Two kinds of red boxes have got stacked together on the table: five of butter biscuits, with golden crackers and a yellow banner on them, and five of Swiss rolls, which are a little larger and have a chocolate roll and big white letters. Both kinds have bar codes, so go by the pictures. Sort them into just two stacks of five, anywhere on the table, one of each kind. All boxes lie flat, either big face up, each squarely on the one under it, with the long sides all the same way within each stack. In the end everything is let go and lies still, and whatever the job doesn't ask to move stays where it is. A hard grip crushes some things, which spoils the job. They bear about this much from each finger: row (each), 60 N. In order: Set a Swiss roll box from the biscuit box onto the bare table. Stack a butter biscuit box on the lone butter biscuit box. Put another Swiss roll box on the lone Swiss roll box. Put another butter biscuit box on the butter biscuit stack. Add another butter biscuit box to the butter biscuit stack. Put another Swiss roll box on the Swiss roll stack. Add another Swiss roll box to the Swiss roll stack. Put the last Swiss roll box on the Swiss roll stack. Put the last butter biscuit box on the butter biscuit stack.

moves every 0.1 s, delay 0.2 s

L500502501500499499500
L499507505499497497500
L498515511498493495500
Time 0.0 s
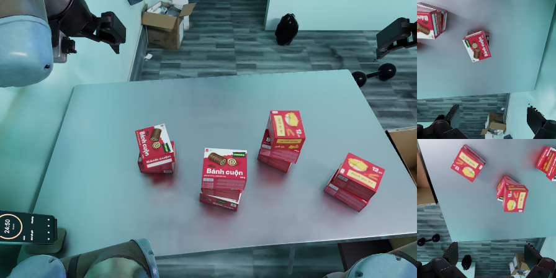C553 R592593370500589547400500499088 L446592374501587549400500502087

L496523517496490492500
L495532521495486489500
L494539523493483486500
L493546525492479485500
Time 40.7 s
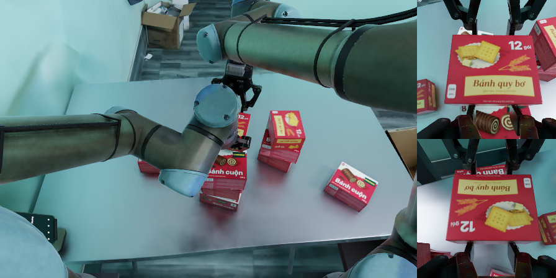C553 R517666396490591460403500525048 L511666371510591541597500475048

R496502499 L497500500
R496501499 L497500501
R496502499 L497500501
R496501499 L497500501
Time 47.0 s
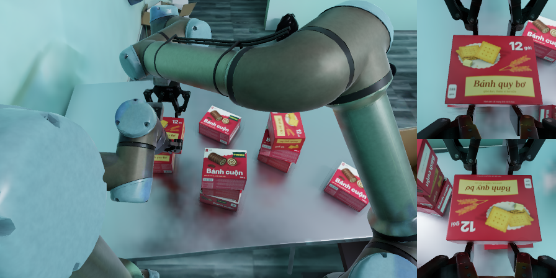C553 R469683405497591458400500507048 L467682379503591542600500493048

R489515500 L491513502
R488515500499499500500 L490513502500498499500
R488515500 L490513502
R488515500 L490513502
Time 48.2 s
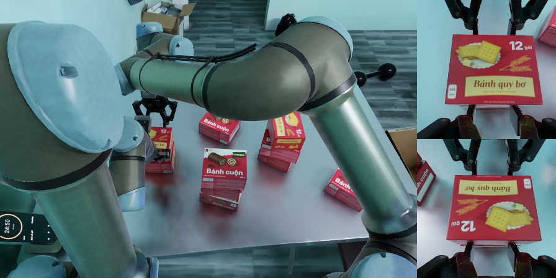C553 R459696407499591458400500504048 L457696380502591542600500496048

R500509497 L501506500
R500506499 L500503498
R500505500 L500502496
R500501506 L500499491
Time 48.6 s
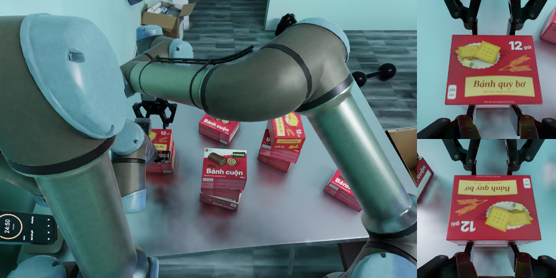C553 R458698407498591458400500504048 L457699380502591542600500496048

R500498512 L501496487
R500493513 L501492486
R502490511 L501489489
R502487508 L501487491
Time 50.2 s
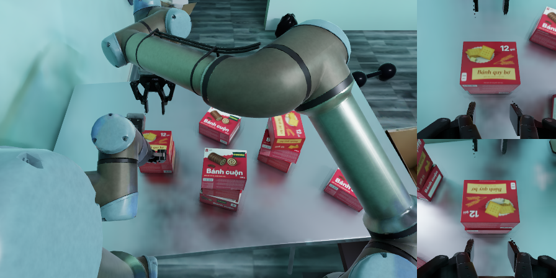C553 R458682416499590457400500504048 L457682370502591542600500496048

R501502502 L501502499
R501502501 L501502498
R501502501 L501502498
R501502501 L500501498
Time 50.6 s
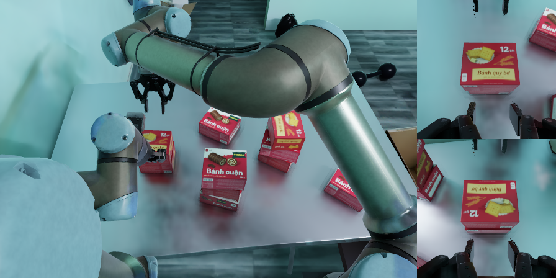C553 R458682416499590457400500504048 L457682370502590543600500496048

R501502501 L500501499
hold
hold
hold
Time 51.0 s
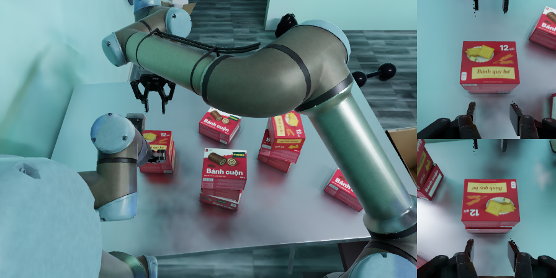C553 R459682416499590457400500504048 L457682370502591542600500496048

hold
R505498497 L505498498
R510497494 L509497496
R514494491 L513495495
R513491492 L512494496
R513491491 L513494496
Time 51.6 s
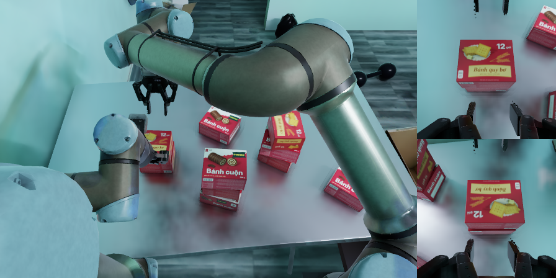C553 R461683415499590457400501504048 L459682369502591542600500496048

R513492491 L513494495
R513491491 L513494495
R512492492 L512493495
R512491492 L512494496
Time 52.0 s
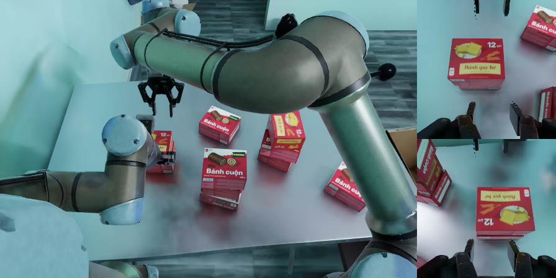C553 R466681412499590457400501504048 L464680367502591542600500496048

R513492492 L513494496
R513492492 L513494496
R513492492501501500500 L513494495501501500500
R513492491 L512494495
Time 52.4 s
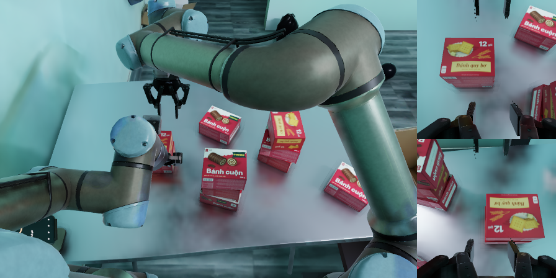C553 R470679409499590457400501504048 L468678365502591542600500496048

R513491491 L513494495
R513492492 L513494496
R513492492 L513494496
R513492492 L512494496
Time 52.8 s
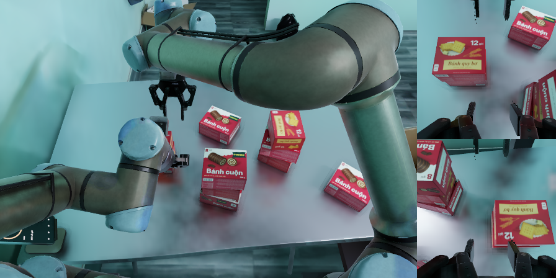C553 R475678405499591458400501504048 L473677363502591542600500495048

R513492491 L512494495
R513492491500501501500 L513494496
R513493491 L513494495500501500500
R513492492 L513494496
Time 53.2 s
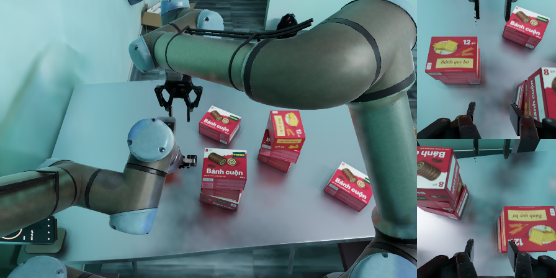C553 R480676402499591458400501505048 L477675361502591542600500495048

R513492492 L513494495
R513492491 L513494496
R512492491 L513494495
R513494491 L513496495
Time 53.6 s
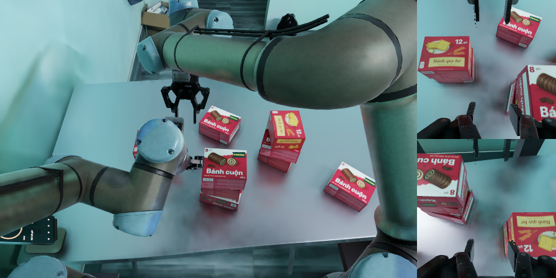C553 R484674399498590457400500505048 L482673359503591542600500494048

R513495492 L513497495
R514496491500501500500 L513498495
R513496491 L513498495500501501500
R514496491 L514498495
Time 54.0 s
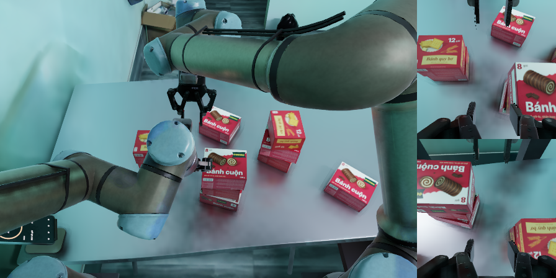C553 R489673396498590457400500505048 L486672357503591542600500494048

R513496492 L513498495
R513496492 L513499495
R513497491 L513500495
R513498491 L514500495
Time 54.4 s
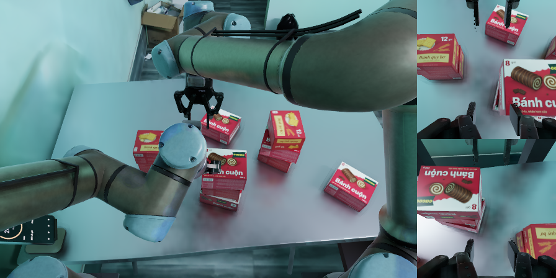C553 R494672393498590457400501506048 L491672355502591542600500493048

R514498491501501500500 L514499495
R514498491 L514499495500501500500
R514497491 L514499495
R513497491 L514500495
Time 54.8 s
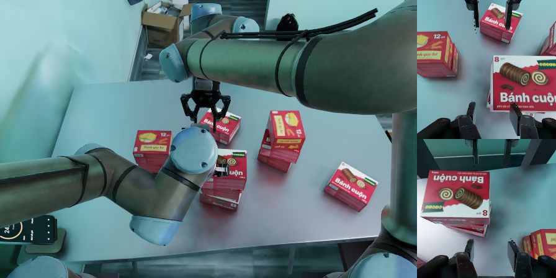C553 R499673389498590457400501507048 L496672352502591542600500493048

R513498491 L513500495
R513499491 L512500496
R512499493 L511500496
R510499494 L511501496
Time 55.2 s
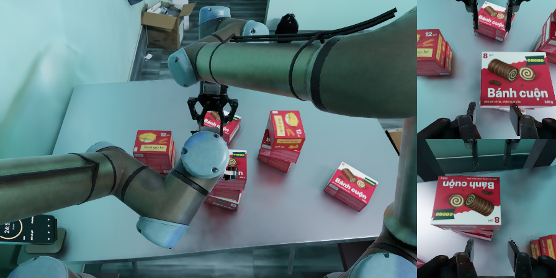C553 R504673386498591458400501507048 L501672350503591542600500493048

R509499494500501501500 L510501496
R508499494 L509501497
R508498495 L508500498
R506498495 L507500498500501500500
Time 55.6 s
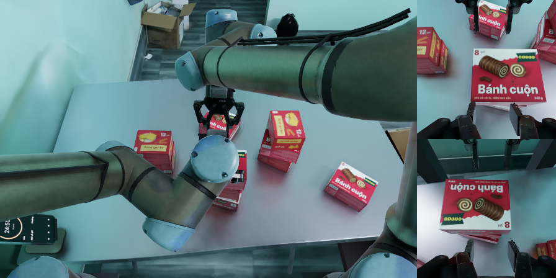C553 R508673383497590457400501508048 L504672349503591542600500493048

R506499496 L507500498
R505499496 L506501498
R505499497 L506500499
R505498497 L505499500
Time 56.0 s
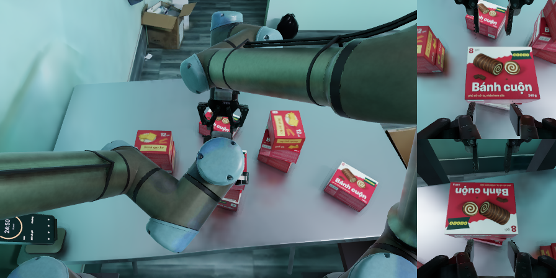C553 R510673382497590457400500508048 L507673348503591542600500492048

R504498498 L504499499
R504498498 L504500499
R503499498 L503500499
R503499498 L504500500
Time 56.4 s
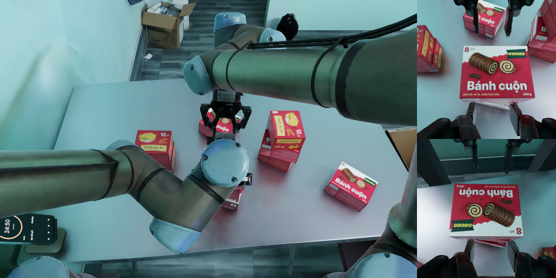C553 R512673381497590457400500508048 L508673347503591542600500492048

R502498498 L503500500
R502499499 L502501500
R501500499 L501501500
R501501500 L501502500
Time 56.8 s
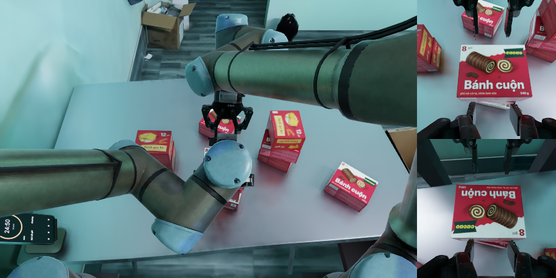C553 R513674380497590457400500508048 L510673347503591542600500492048

R500501500 L501503500
R500501500 L501503500
R500502500 L500503500
R501503499 L500503500
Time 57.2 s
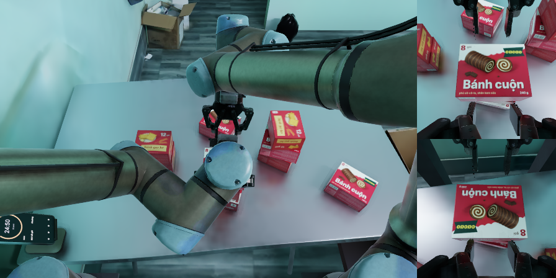C553 R513674380497590458400500508048 L510674347503591542600500492048

R501503499 L500503500
R501502499 L501503500
R501502500 L500502500
L500502500
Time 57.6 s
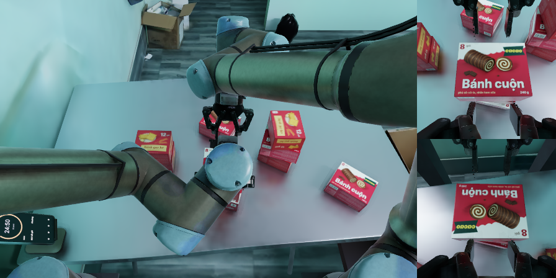C553 R513675380497590458400500508048 L510675347503591542600500492048

hold
hold
hold
hold
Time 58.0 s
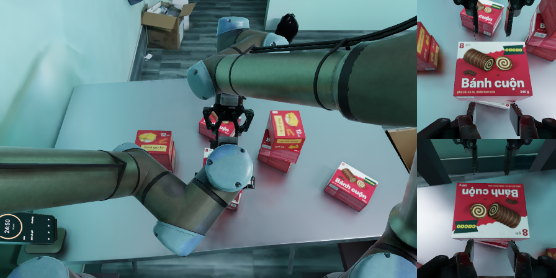C553 R513675380497590458400500508048 L510675347503591542600500492048

R500506500 L500506501
R500512500 L501512501
R501517501 L501517501
R501517501 L501516502
R501517501 L501516502
R500516500 L501516502
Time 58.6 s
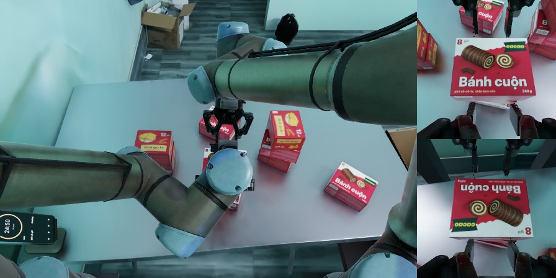C553 R513680380497591458400500508048 L510679347503591542600500492048

R501515501 L501516501
R501511501 L500511501
R500506496 L500506505
R499501492 L501501509
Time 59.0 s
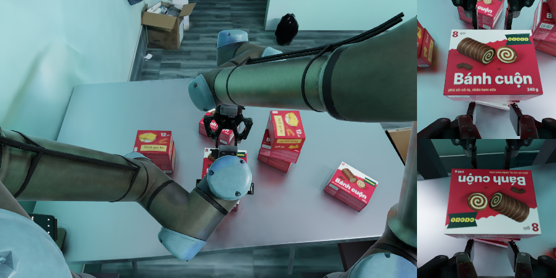C553 R514685380497590458400500508048 L511685348503591542600500492048

R499500492 L501500508
R498498495 L502499506
R498498496 L501500504
R498497496 L501498504
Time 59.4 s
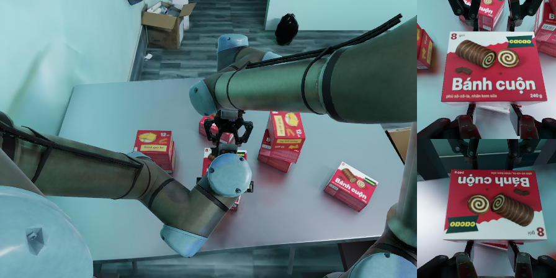C553 R514686378497590457400500508048 L511686350503591542600500492048

R499496498 L501497503
R499490499 L500490502
R499485499 L501485502
R499481499 L501480502
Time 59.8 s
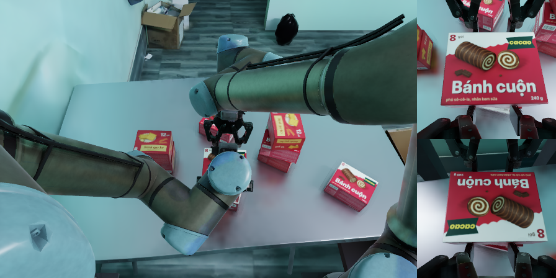C553 R514686377497591458400500508048 L511686350503591541600501492048

R499481499 L501481502
R499481499 L501481502
R498487500 L501487502
R498494500 L501493502
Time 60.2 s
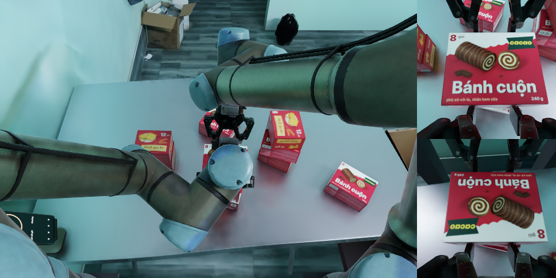C553 R514680377497591458400500508048 L511680350503591541600501492048

R499498500 L501498502
L501498502
L501498502
R499499499 L500498501
R499499499
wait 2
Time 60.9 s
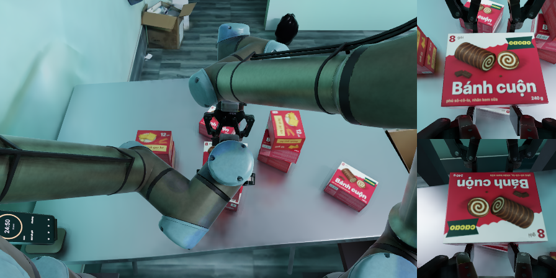C553 R514678377497591458400500508048 L511678350503591542600500492048

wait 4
R500499505500501500500 L499500507500501500500
R500500510500502500500 L499501513500502500500
R501501515500504500500 L499502518501503500500
R501502515500504500500 L499502517501503500500
R501502515499504500500 L498502517500503500500
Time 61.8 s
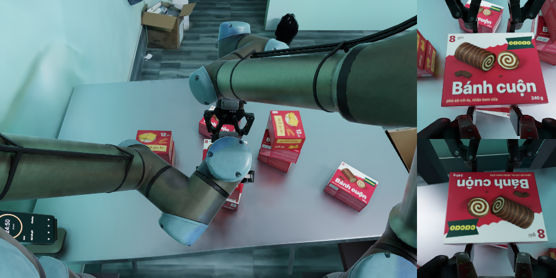C553 R514678380496591458400500509048 L511678353504591542599500490048

R500502516499503500500 L498502517500504499500
R501502515499503500500 L499502518500504499500
R501501515500503500500 L499502517500504500500
R501501515500504500500 L499502517500503500500
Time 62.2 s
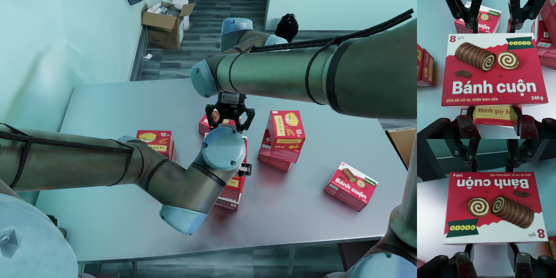C553 R514679386494591458401500514048 L510679359506591542599500486048

R500501515500504500500 L498502517500503500500
R500502515500504500500 L498502518500503500500
R500502515500503500500 L499502517500503500500
R501502515499504500500 L499502518500503500500
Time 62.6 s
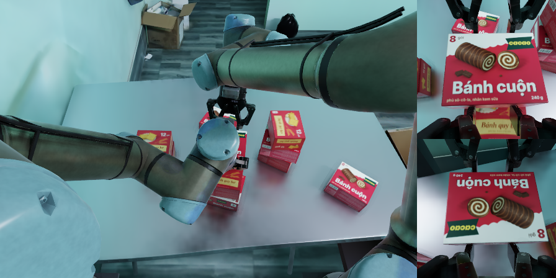C553 R515680391492591459402500518048 L510680365508591542598500482048

R501501515499504500500 L499502517500504500500
R501501515499504500500 L499502518500504500500
R500501514 L499502516500503500500
R500502515500503500500 L499502517500503500500
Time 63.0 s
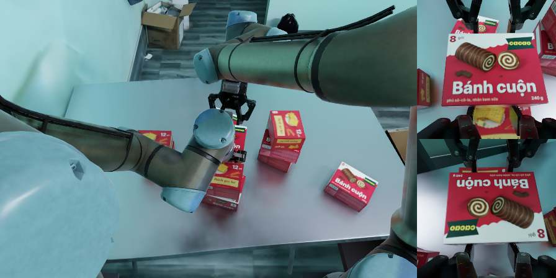C553 R516681397491591459403500523048 L509680371509591541597500477048

R500503514500503500500 L499502517500503500500
R501503515500504500500 L499503517500504500500
R500503515499504500500 L499503517501503499500
R500502514499504500500 L499503517501503500500
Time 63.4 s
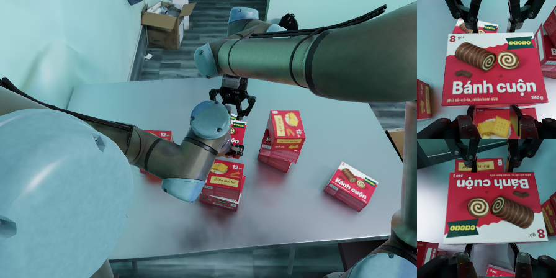C553 R516682402489591460403500526048 L509681376511591540596500473048

R500504514500503500500 L499504517500503500500
R501504514500503500500 L499505517500504500500
R500505514500503500500 L498506516500503499500
R500505514499504500500 L499506517500503499500
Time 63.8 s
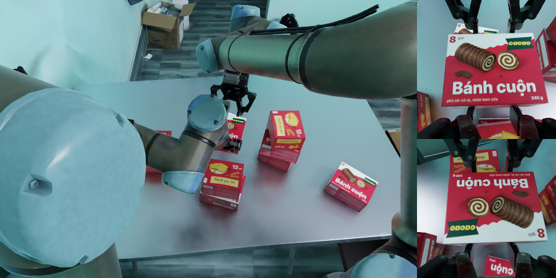C553 R517683408488591460405500530048 L508683382512591540595501470048

R500505514500503501500 L499505516500503500500
R500505514500503501500 L499505517500504500500
R500505514500503500500 L499506516500503500500
R500505514499503500500 L499506516500503500500
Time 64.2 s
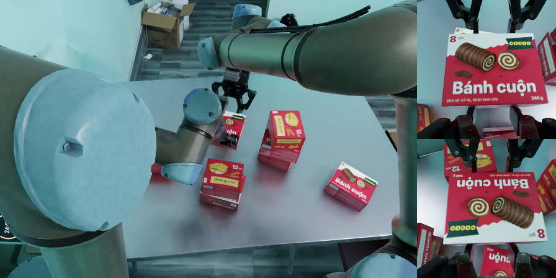C553 R517685413486591460406500534048 L507685388514591540594500466048

R500505514499503500500 L499506516500503500500
R500505513500503500500 L499505516500503500500
R500505514500504500500 L499505516500503500500
R500505514500504500500 L499505516500503500500
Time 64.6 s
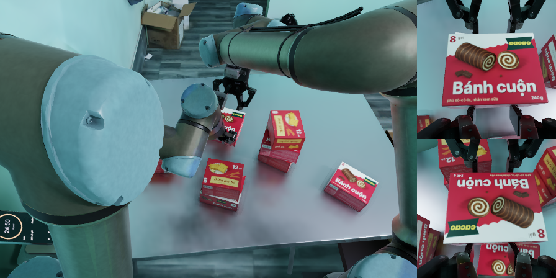C553 R518687418485591461407500537048 L507687393516591539593500462048

R500506514499503500500 L499506516500504500500
R500505514500503500500 L499506517500504499500
R500506514500503500500 L499506517500503500500
R500505514500504501500 L500505516500503500500
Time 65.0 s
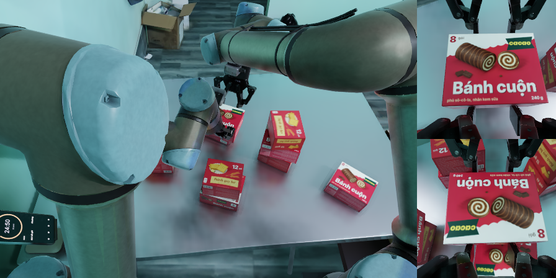C553 R518689423483591461409501541048 L506689399517591538591500458048

R500505514499503501500 L500506516500503500500
R500505513499503501500 L499506516500503500500
R500505513500503500500 L499507516500503499500
R500506513500503500500 L499506516500503500500
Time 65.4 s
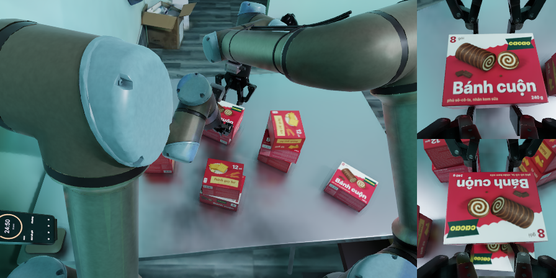C553 R519691428481591462411500545048 L506691404519591538589500455048

R499505514500503500500 L499506516500504500500
R500506514500503500500 L500505516500503500500
R500505513500504500500 L499506516500503499500
R500506513499504500500 L499506516500503499500
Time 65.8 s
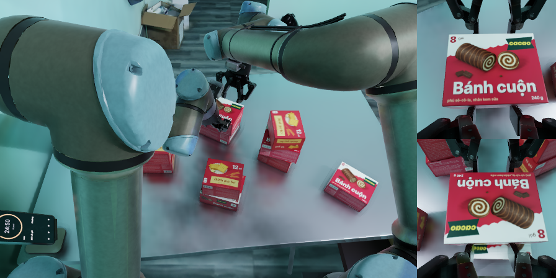C553 R519693433480591463412500548048 L506693410520591537587500452048

R499507513499503500500 L499508515500503500500
R499509511 L500510513500503500500
R499509507500501500500 L500511508
R499509504 L500509505
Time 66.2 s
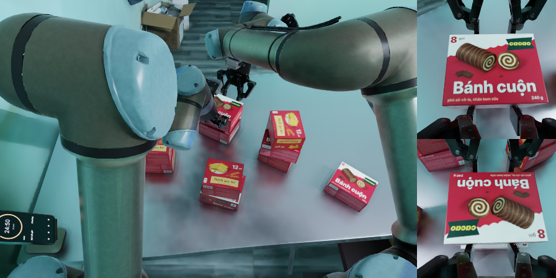C553 R520696438479591464414501552048 L505695415522591536586500449048

R499508501 L501508502
R499509499 L501508501
R499507499 L501507500
R499506499 L501506500
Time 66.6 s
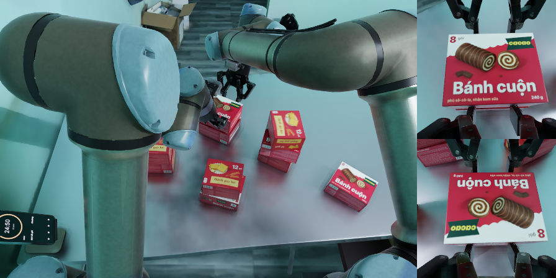C553 R520699440478591464415500552048 L505698417522591536585500448048

R500504500 L500504499
R501502501 L499502497
R503498506 L497498493
R505495511 L494496489
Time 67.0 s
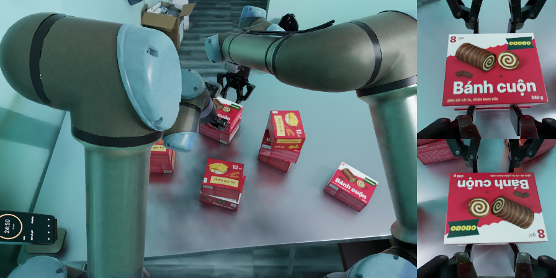C553 R520700440478591464415500552048 L505700417522591536585500448048

R506490511 L494490489
R505487508 L495487491
R503484506 L497485493
R502482508 L497486493
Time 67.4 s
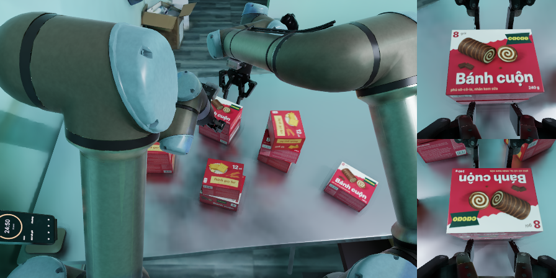C553 R522699442478591463415501552048 L503698414522591536585500448048

R503481507 L497485493
R503481507 L497485493
R503480507 L497485493
R503481507 L497486494
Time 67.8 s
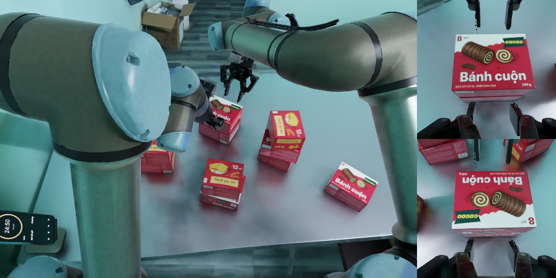C553 R523694444479590463415501552048 L502692412522591536585500448048

R503481507 L497485494
R503481507 L497485493
R502480507 L497485493
R502484505 L498488494
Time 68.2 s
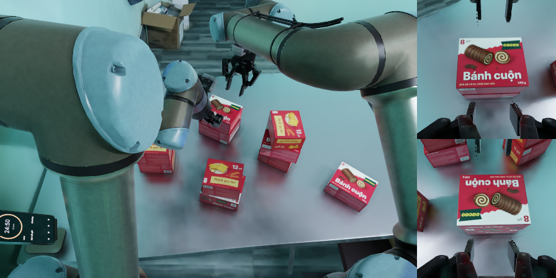C553 R524689446479590463415501552048 L501687410522591536585500448048

R501489504 L499494497
R500494502 L500499498
R499496502
R500497501
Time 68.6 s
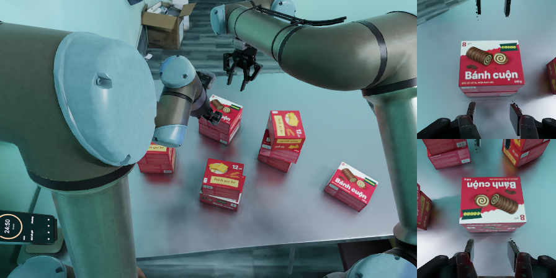C553 R525685448479590463415501552048 L500683409522591536585500448048

R500497501
R500497501
R499497501
R499498500
R500499500
hold
